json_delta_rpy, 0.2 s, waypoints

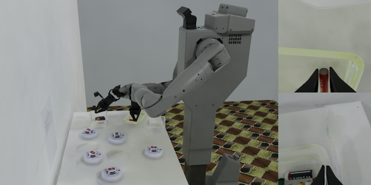R 667 -177 48, 74 -3 -68, -13 -99 -9, 2. L 407 -84 16, -1 0 -100, 32 95 0, 16. Base. Camera 575 1752 884, -10 -93 -34, -99 10 0

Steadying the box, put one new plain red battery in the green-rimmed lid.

{"right": {"position": {"x": -0.1, "y": 0.1, "z": -0.1}, "rotation": {"roll": 0.0, "pitch": 0.1, "yaw": 0.0}, "grip": 0.00}, "left": {"rotation": {"roll": 0.0, "pitch": 0.0, "yaw": -0.2}, "grip": 0.28}, "base": {"forward": 0.0, "left": -0.1, "turn_left": 0.0}}
